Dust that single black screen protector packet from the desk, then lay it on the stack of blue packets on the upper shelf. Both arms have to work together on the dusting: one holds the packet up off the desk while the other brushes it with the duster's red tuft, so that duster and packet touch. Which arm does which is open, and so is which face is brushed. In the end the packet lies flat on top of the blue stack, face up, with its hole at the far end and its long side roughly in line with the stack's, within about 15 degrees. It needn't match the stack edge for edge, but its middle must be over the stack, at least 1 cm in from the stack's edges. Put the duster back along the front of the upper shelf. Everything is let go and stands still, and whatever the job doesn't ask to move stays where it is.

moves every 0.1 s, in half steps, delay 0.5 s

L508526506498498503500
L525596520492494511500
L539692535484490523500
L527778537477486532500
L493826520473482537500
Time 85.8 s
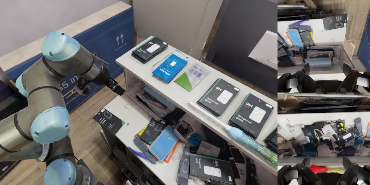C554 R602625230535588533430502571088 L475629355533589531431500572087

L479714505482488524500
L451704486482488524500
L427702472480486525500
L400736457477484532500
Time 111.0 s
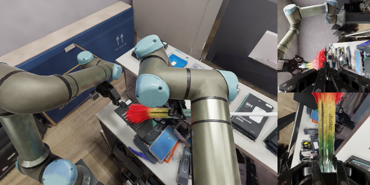C554 R542634324547586480538500592037 L481662350570500429500600500003

R499496502500466497490
R499498502500466497490
R500498500500468497490
R498498499501470498490
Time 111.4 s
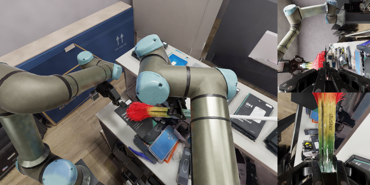C554 R542635325549585482534501594037 L481662350570500429500600500003

R498496499500492497490
R497496498500512497490
R498498499500530497490
R498502499498532499490
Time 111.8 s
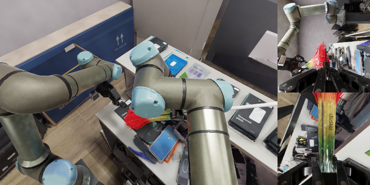C554 R542635325553585493514500599037 L481662350570500429500600500003

R498500499501534498490
R501500498500534497490
R501500498500532497490
R500502500498530499490
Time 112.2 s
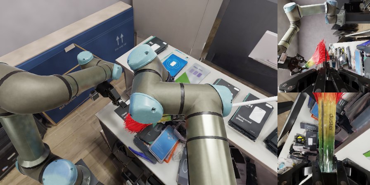C554 R542634325554584491516501599037 L481662350570500429500600500003

R498502499501510498490
R500502500501492498490
R500500500500476497490
R499496502500474497490
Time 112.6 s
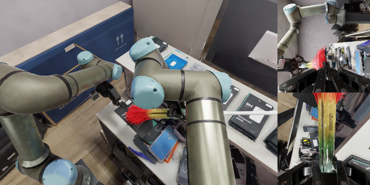C554 R542634324552583479537501593036 L481662350570500429500600500003

R500496500500472497490
R500496500500472497490
R500498500500474497490
R497498500500474497490
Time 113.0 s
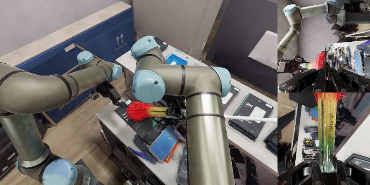C554 R542635324553583479536500593036 L481662350570500429500600500003

R498498499501484498490
R498496499500492500490
hold
hold
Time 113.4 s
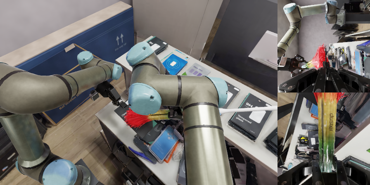C554 R542635325557581488520500598036 L481662350570500429500600500003

hold
hold
R504490498502492511490
R507480497502484524490
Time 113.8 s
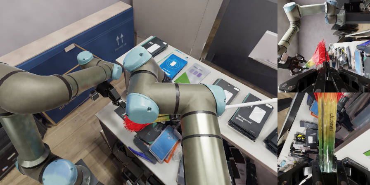C554 R542634325558581493512500599036 L481662350570500429500600500003

R511472495500478530490
R512474494500476527490
R519480491500472520490
R524486488501470516490
R523492489499474512490
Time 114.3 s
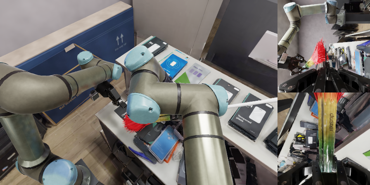C554 R543633325553585496508500600036 L481662350570500429500600500003

R524492488499474509490
R524494488497472508490
R525496486497472508490
R524496488497472508490 L499492502
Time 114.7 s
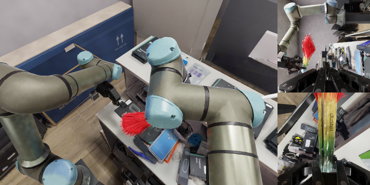C554 R546630323540592503491501600036 L481662350570500429500600500003

R525496486497472508490 L498486503
R527494487497468508490 L496478505
R528494486497468508490 L495476504
R525494486498472506490 L495476504
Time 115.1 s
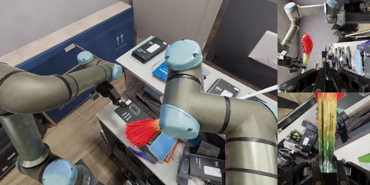C554 R550628321533594508474501596036 L481662350570500429500600500003

R525494486498472506490 L496478505
R527496487498470506490 L495478506
R527496487496472505490 L495478506
R525496486496472505490 L495478504
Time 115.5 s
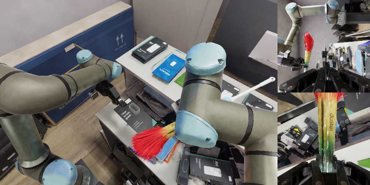C554 R555628319527596512455502590036 L481659350570500429500600500003

R525496486496472505490 L496476505
R525496486496470505490 L496478505
R523498485495472504490 L496478505
R525496486495470504490 L495478504500502500497
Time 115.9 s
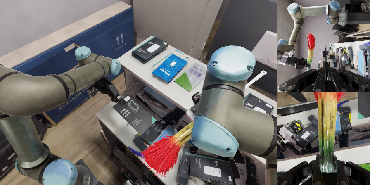C554 R560627316521597514440501580036 L480655351570500429500600500003

R525494486498472503490 L495476504
R525496486498472503490 L494476505502504501497
R525496486496470502490 L495478504503506502497
R525498486496472502490 L496478505503506502497
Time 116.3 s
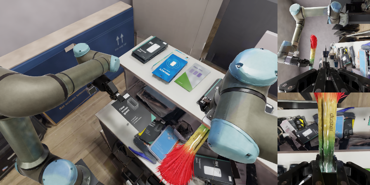C554 R565627314515598515426501568036 L479651352570500429500600500003

R527498487496472502490 L496478505503506502497
R527500487495472504490 L496478505503504502497
R525498486496470502490 L496478505503506502497
R527498487496470502490 L498480506503506502497
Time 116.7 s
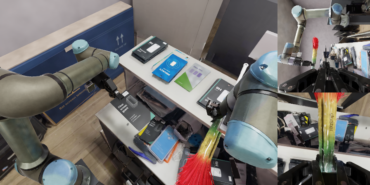C554 R569626311510598515415501553036 L478646352568501427499600501003

R528498486496470502490 L497480508503506502497
R527498487496472502490 L498484506502506504497
R527500487497472500490 L499484509503508502497
R527500487497470500490 L500484510505508504497
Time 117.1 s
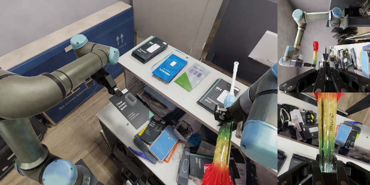C554 R574626309506599514407501536036 L477643353566504425498600503003

R525500489497472500490 L501486513505508504497
R524500488497472500490 L502486511504508505497
R527500487497472500490 L501486513505510504497
R527500487497470500490 L502488511503508502497
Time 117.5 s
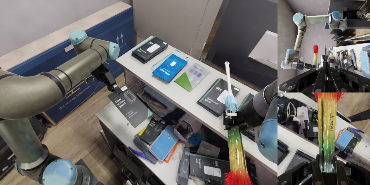C554 R579625306503599513402500519036 L477639354563506423496600505003

R527502487497470500490 L502490514505508504497
R527502487496470499490 L504490515504508505497
R527502487497472500490 L503490517505510504497
R527502487497472500490 L504492518503510502497
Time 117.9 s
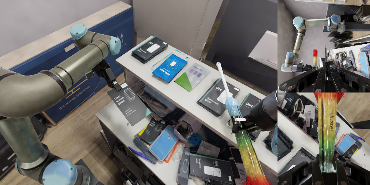C554 R584625304501599511400501500036 L477636357559510420494599509003

R528502486497470500490 L504492518505510504497
R527502487498472499490 L504492518505508504497
R527504487498472499490 L506494519505508504497
R527506487498472499490 L506494522505508504497
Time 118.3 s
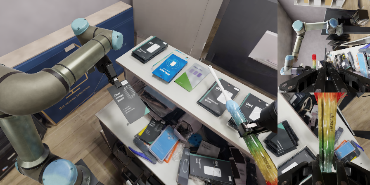C554 R589626301499600509402500481036 L477634359554514417492599512003

R528506486498470499490 L508494523505510504497
R528506486498472499490 L506492522505510504497
R528508486498472499490 L508494520505510504497
R527508487497476500490 L507494517505508504497
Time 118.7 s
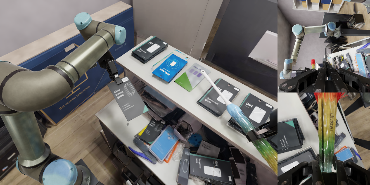C554 R594626299497600508407500464036 L477632362549518415492598516003

R527508487499474502490 L507492517505510504497
R527510487500474500490 L507490515505510504497
R525510489500472500490 L507490515505510504497
R525512489498478499490 L507490515506508502497
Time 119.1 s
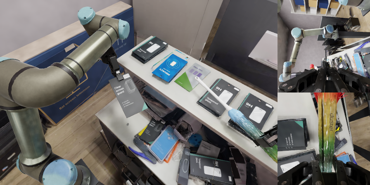C554 R598627296497600506415500448036 L478630366544522413490598520003

R527512487498480499490 L507490517506510502497
R524514488500484500490 L505492516504510501497
R516522492500490500490 L506490512505510504497
R507528497 L507486507505510504497
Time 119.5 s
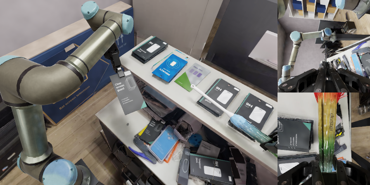C554 R603629294496600505425500434036 L479629369538526411490597524003

R504530498 L508484506505508504497
R501528498 L506486502504508501497
R501528498 L506484499504508501497
R500530500 L505482496506508502497
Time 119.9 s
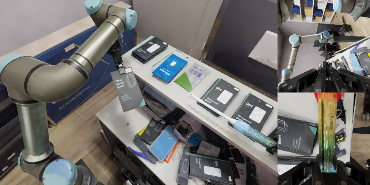C554 R607631292496600504432500427036 L480626372533529410491596528003

R500528500 L503490500503506502497
R500528500
R498522499
R498518499
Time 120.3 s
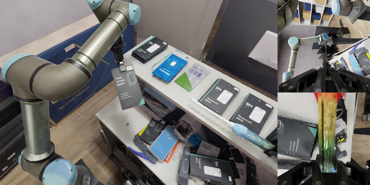C554 R608637292495600504432500427036 L481623372527533410491594532003

R498512499
R500508500
hold
hold
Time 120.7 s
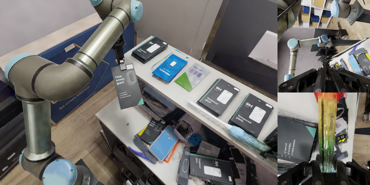C554 R608642292495600504432500427036 L481622372525534410491594533003

hold
R500502500
R500502500500500500515
R500502500500500500515
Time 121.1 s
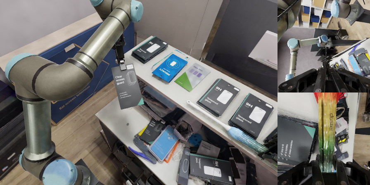C554 R608644292496600504432500427036 L481622372525534409491594533003

R500492500500500500515
R500484500500500500510
R500472500
R500470500
R500470500
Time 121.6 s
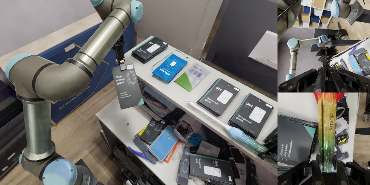C554 R608644292496600504432500427041 L481622372525534409491594533003

R500474500
R499476502
R499480502
R496482502
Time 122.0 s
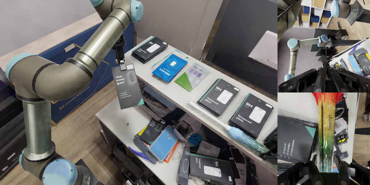C554 R608640292496600504432500427051 L481622372525534409491594533003

R494484501
R492486501
R492488501
R492486501
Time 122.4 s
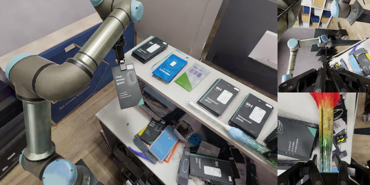C554 R608635292496600504432500427051 L481622372525534409491594533003

R494486501
R494488501
R494490501
R494490501
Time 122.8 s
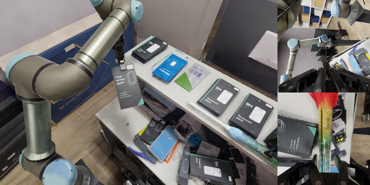C554 R606633292495600504432500427051 L481622372525534409491594533003

R494490501
R494490501
R496492499
R497492500
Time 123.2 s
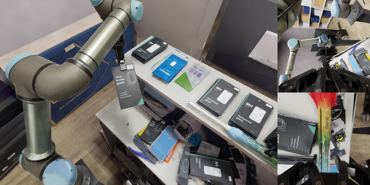C554 R606631292496600504432500427051 L481622372525534409491594533003

R497492500
R497492500
R497496500
R496496502
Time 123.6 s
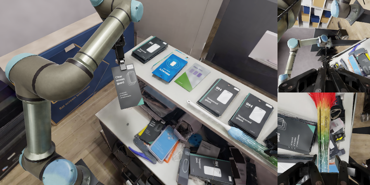C554 R605629292496600504432500427051 L481622372525534409491594533003

R496494502
R497492500
R497494500
R497494500
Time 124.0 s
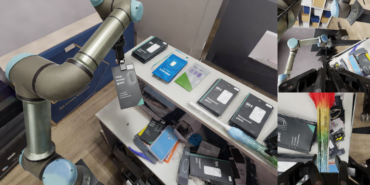C554 R604628292496600504432500427051 L481622372525534409491594533003

R494496501
R497496500
hold
hold
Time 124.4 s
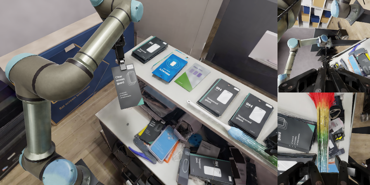C554 R604627292496600504432500427051 L481622372525534409491594533003

hold
hold
R488494503501504506484
R476492505503508510484
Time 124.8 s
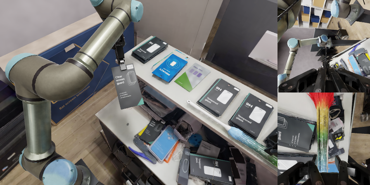C554 R603627292496600504432500427051 L481622372525534409491594533003

R468490507502512514485
R468492507502512514500
R471488506502512514500
R470492508503512512500
R470494508503512512500
R467494508502512514500
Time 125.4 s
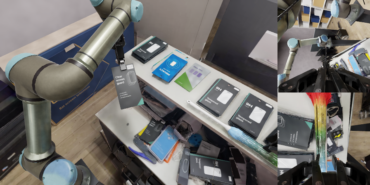C554 R600626293491599505429497429035 L481622372525534409491594533003

R467494508502512514500
R471492506503512512500
R471498506503512512500
R468498507502512514500
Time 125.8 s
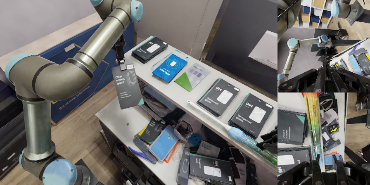C554 R594624294483598508424493435035 L481622372525534409491594533003

R467500508502512514500
R467498508502512514500
R468500507503512512500
R470500508503512512500
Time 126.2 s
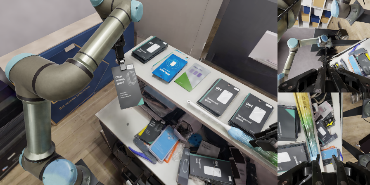C554 R589623295476596511421487440035 L481622372525534409491594533003

R470502508503512512500
R469502509502512514500
R467504508502512514500
R468504507502512514500
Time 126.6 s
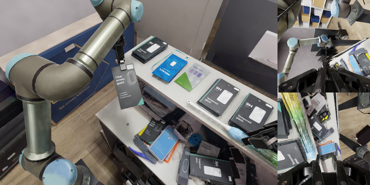C554 R583622297469594515418481446035 L481622372525534409491594533003

R468504507503512512500
R470504508503512512500
R469504509503512512500
R469504509502512514500
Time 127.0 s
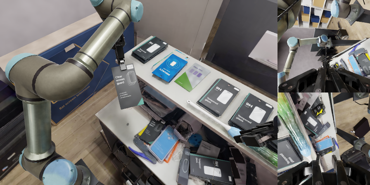C554 R577623298462591519416475452035 L481622372525534409491594533003

R470504508502512514500
R470504508503512512500
R470504508503512512500
R469504509503512512500
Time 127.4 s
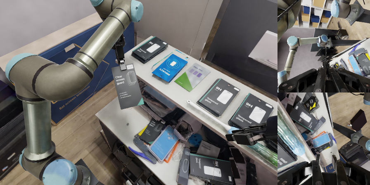C554 R571624300457587524415469458035 L481622372525534409491594533003

R469504509502512514500
R469504509503512512500
R469504509502512514500
R467504508503512512500
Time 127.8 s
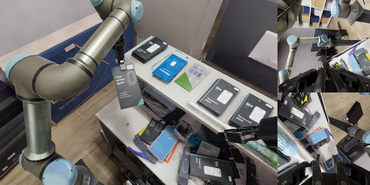C554 R565624301451583529415462464035 L481622372525534409491594533003

R467504508502512514500
R466504510503512512500
R469504509502512514500
R469504509503512512500
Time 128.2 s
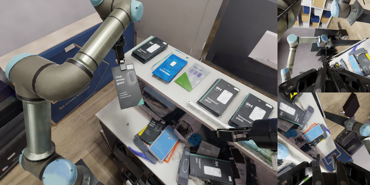C554 R560625303447578534416456470035 L481622372525534409491594533003

R469502509503512512500
R469504509503512512500
R467504508502512514500
R469504509502512514500
